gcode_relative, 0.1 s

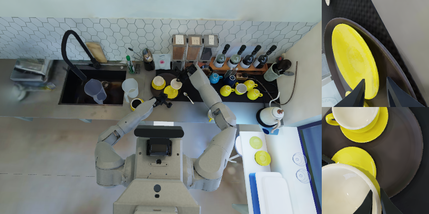R 703 -134 126, 7 47 -88, 89 -43 -16, 9. L 597 -37 25, 54 -45 -71, -54 46 -70, 28. Camera 34 -22 1393, 32 2 -95, 2 -100 -1

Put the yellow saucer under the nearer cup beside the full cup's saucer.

T1 G91 G1 X0.0 Y0.0 Z0.0 A0.0 B0.0 C0.0 S0.0
T2 G91 G1 X1.1 Y-1.0 Z-0.6 A0.0 B0.0 C0.0 S25.8
